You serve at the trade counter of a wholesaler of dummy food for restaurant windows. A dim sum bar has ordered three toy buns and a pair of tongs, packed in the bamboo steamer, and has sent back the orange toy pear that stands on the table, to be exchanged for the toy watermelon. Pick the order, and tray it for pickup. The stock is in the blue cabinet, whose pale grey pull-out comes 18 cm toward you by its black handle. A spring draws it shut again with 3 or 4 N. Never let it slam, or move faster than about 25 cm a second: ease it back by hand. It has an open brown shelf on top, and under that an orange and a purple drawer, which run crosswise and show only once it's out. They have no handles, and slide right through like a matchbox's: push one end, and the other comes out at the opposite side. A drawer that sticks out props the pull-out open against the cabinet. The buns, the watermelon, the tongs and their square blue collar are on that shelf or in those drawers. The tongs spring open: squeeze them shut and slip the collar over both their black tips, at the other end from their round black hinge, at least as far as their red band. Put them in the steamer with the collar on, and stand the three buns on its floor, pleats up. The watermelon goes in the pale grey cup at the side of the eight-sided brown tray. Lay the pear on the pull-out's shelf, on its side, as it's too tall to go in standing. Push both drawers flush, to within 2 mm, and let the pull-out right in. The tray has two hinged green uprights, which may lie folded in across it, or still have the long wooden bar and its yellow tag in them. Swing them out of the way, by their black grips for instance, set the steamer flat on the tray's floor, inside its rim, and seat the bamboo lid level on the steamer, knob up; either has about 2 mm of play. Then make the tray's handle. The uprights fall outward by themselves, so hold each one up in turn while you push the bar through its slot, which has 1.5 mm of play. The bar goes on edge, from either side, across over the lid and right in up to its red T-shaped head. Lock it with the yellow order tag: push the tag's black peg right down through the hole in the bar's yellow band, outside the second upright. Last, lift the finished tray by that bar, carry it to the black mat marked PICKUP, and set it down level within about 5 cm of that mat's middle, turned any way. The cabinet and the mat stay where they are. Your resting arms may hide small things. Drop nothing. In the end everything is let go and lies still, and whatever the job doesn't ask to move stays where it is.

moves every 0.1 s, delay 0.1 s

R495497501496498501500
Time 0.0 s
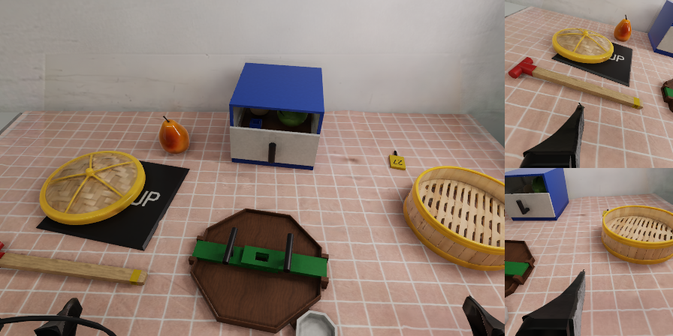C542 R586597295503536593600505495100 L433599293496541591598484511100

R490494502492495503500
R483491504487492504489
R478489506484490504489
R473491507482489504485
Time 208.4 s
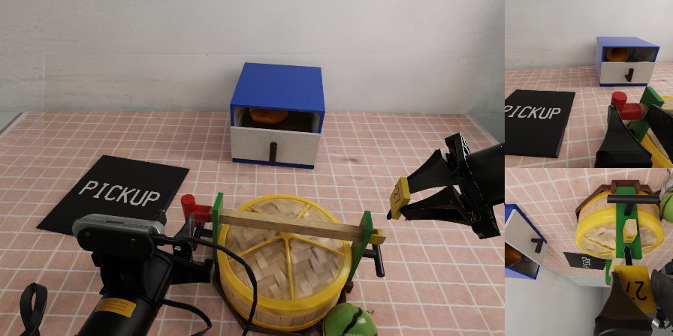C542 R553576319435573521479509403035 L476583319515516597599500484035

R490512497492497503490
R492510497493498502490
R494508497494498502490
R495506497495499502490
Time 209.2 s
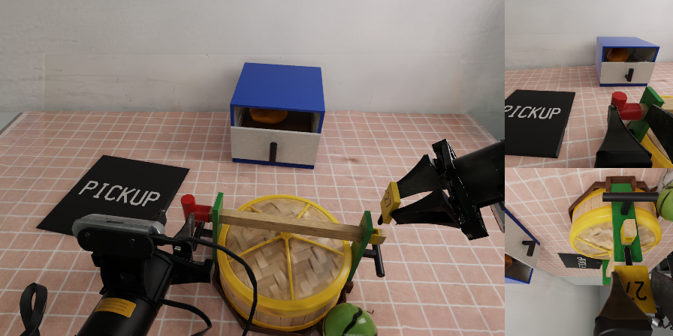C542 R550578319432572516481504402035 L476583319515516597599500484035

R498503498
R499502499
hold
hold
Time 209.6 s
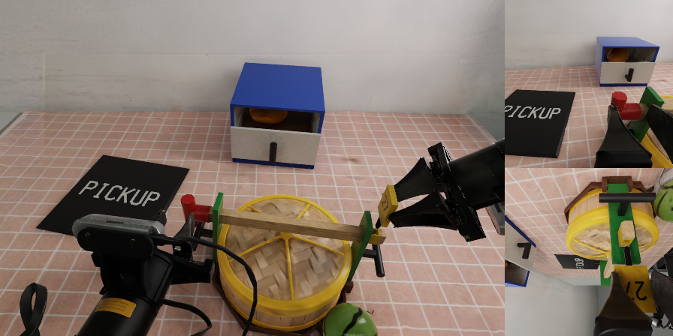C542 R550579319432572514482501402035 L476583319515516597599500484035

hold
R499501499
R498502499
R499502499
R500502500
R500505500
R500509500
R500511501
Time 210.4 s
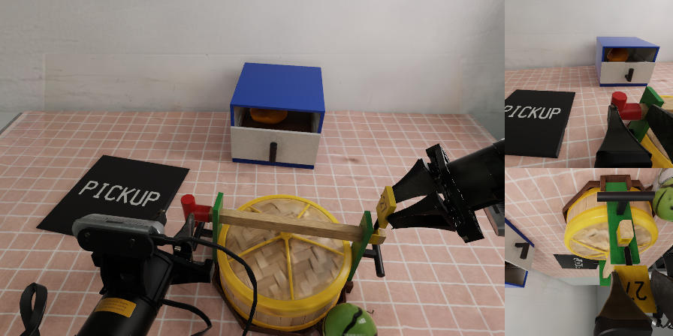C542 R549579318432572513482500402035 L476583319515516597599500484035

R501513502
R501513503
R502513503
R503515501
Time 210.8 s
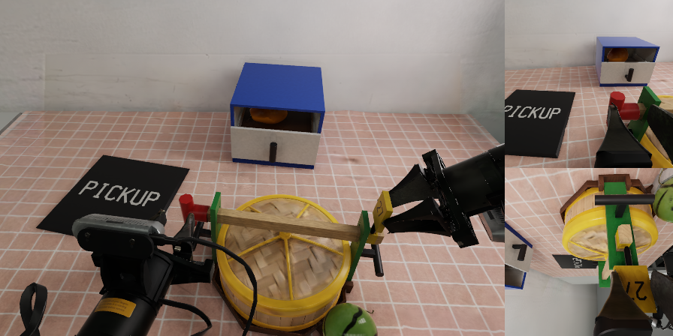C542 R548581318430570513482500402035 L476583319515516597599500484035

R504517501
R505520501500500497490
R506523501499500496490
R507522501499500496490
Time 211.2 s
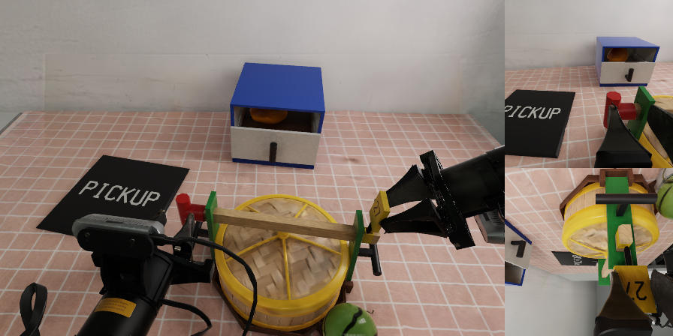C542 R547581318428569513483501402035 L476583319515516597599500484035

R507521501498501495490
R505512500500500496490
R504505500
R503505500
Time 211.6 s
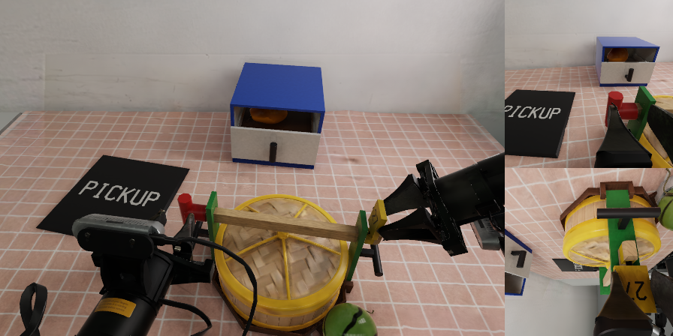C542 R548586319430571513482500402035 L476583319515516597599500484035

R503504500
R503503500
R502501500
hold
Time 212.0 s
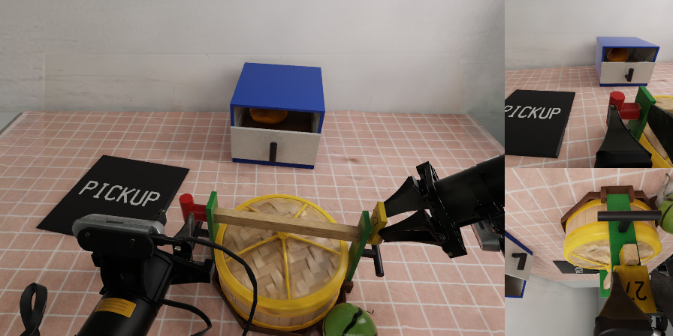C542 R549587319432572513482500402035 L476583319515516597599500484035

hold
hold
R501500500500500500522 L507492501497505497500
R501500500500500500522 L514484503495510494500
R500500500500500500514 L523482504493515496500
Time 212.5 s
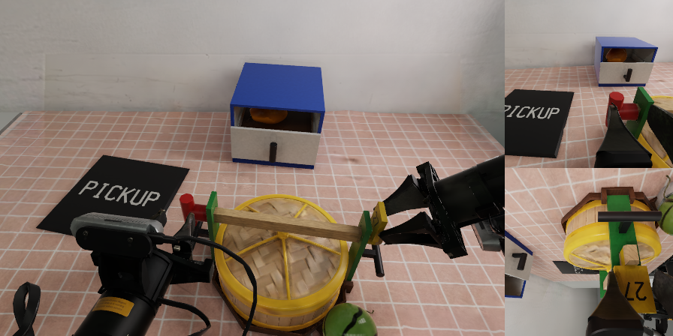C542 R549587319432572513482501402048 L477582319518518597598498483035

L530481504492519499500
L532484502492521504500
L532487502492521506500
L530490501493521509500
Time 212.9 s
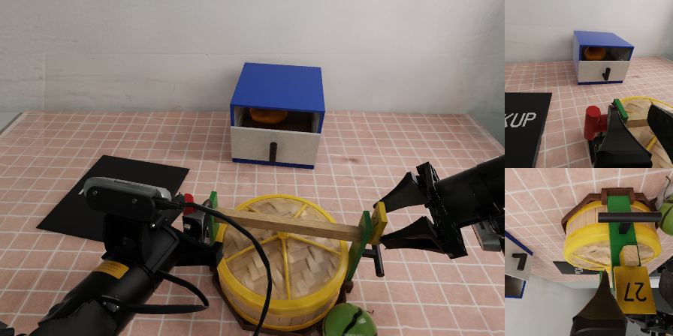C542 R549588319432572513482501402055 L484577321535526590594493466035

L528492501494521510500
L527494501495521511500
L525495501496521512500
R510489498501502500500 L525498501496521513500
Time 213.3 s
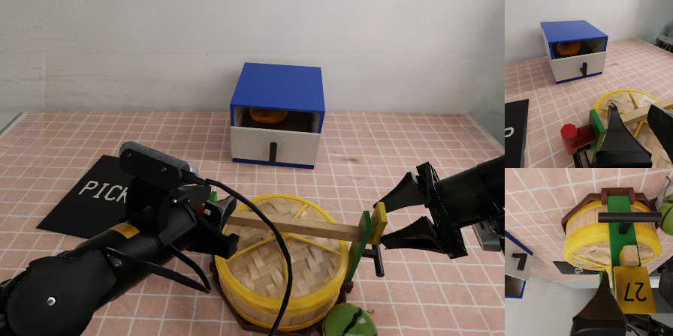C542 R549588319432572513482501402055 L493574322551536578585497447035

R521478497503503499500 L524502501495522514500
R530478493505506496500 L522505501494522514500
R534482491508508493500 L521506501495522513500
R535487490509510492500 L521506500495521511500
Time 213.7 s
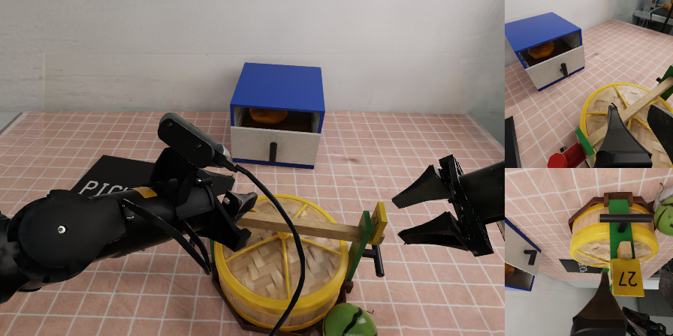C542 R556582318435573520478506403055 L500573323561547564570507429035

R536490488508511492500 L520506500494520510500
R536492488508511492500 L519507500494520510500
R536492488509510492500 L518509500494521511500
R524495491506506494500 L516510500495521511500
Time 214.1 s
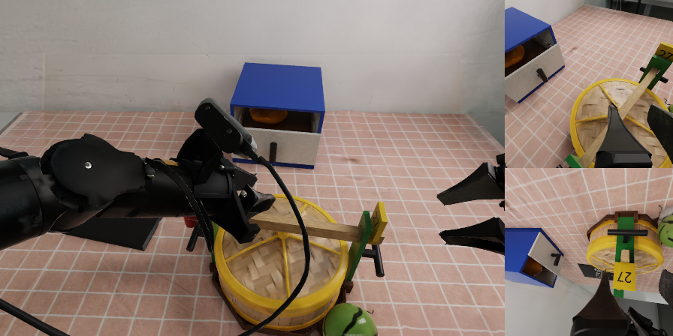C542 R568578315445575536466519408055 L507574323568557547552508415035

R511498495502502497500 L515510499495522511500
R503500497 L514511499495522510500
R501501498 L514511499495522510500
R501501498 L513512499495522509500
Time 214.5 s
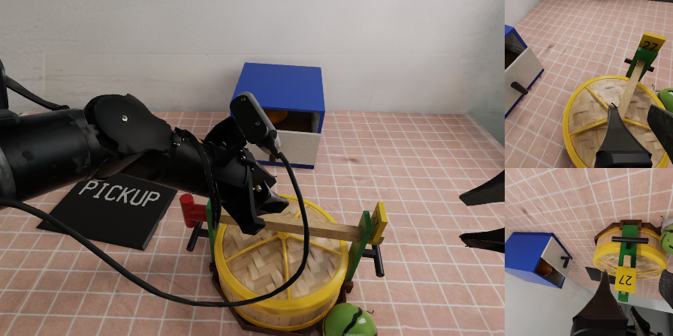C542 R572577313449576541463524410055 L513576324570566528530508405035

R501501498 L513513499495522509500
L511513499495521508500
L509512498495519507500
L506511498496515506500
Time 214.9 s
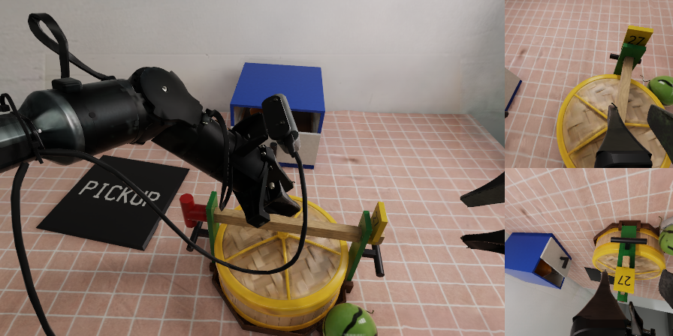C542 R572577313449576541463524410055 L518579324569572509507505400035

L504510498497513505500
L503510499497511505500
L503510499497511505500
L503511499497511504500
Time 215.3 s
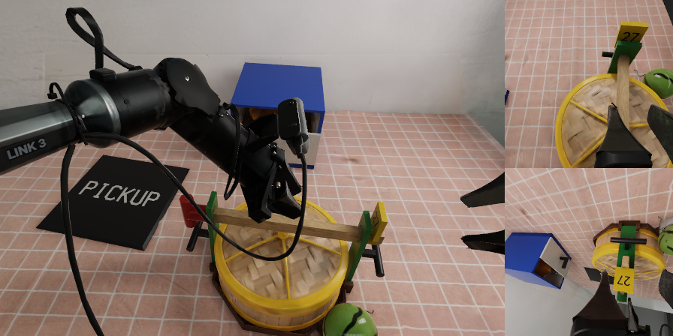C542 R572577313449576540464524410055 L520581325566575499494503400035

L502509499497509504500
L501507498498506503500
L499504498498504502500
L499503497498502501500
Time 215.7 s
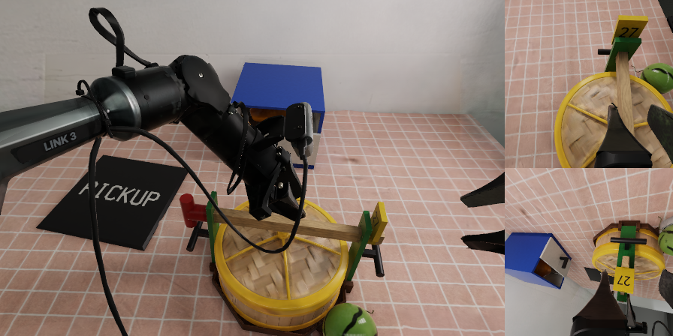C542 R572577313449576540464524410055 L521583325564577493487502401035

L499503497
L499503498
L499503498
hold
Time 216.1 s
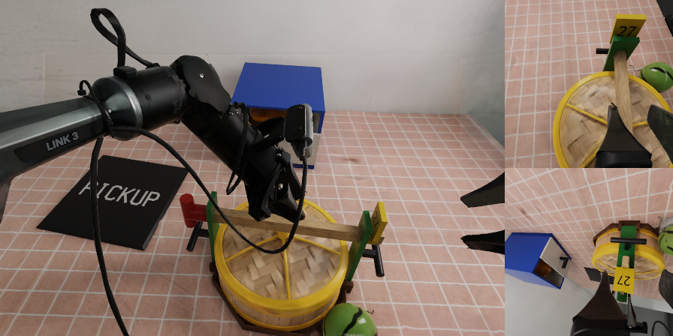C542 R572577313449576540464524410055 L521584325563577491485501401035

hold
hold
hold
L500508501
L500517501500501500500
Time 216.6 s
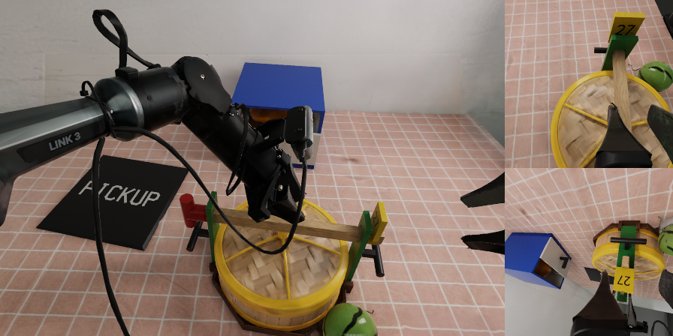C542 R572577313449576540464524410055 L521584324563577490485500401035

L499524500
L500527500
L501523501
L501518502
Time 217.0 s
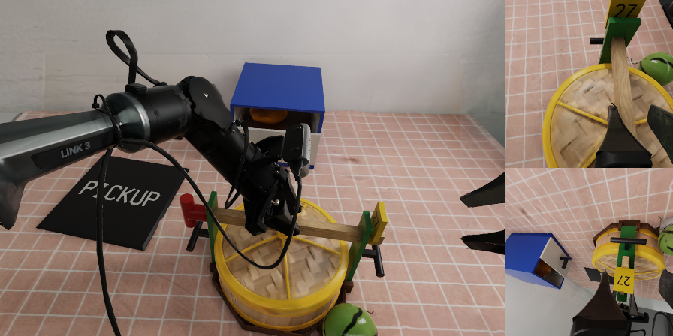C542 R572577313449576540464524410055 L520591323561578488482499402035

L501512502
L501508502
L502504502501498499464
L501503502500498499464
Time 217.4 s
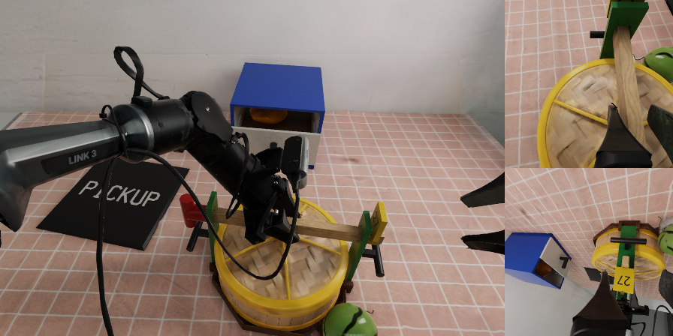C542 R572577313449576540464524410055 L520595323562578488481500402028

L501502502500498499479
L501502500500499500487
L501502500500499500487
L501502500499499499487
L500497499
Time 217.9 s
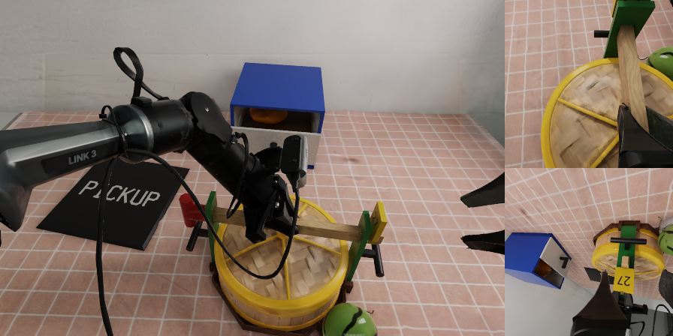C542 R572577313449576540464524410055 L520595324562578490483501401014

L500493498
L500488499
L500483500
L500476500
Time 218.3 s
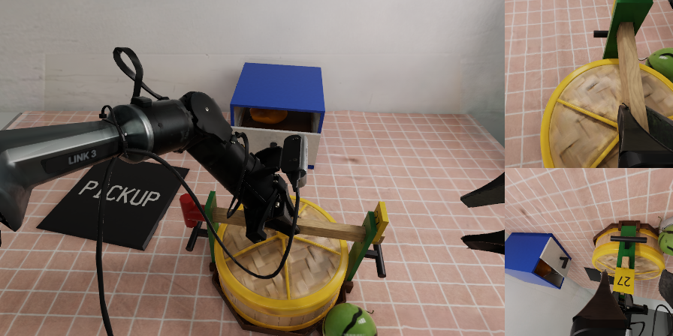C542 R572577313449576540464524410055 L520595324562578489483500401014

L500471500
L501472500
L501473500503500498490
L502474500504500497490
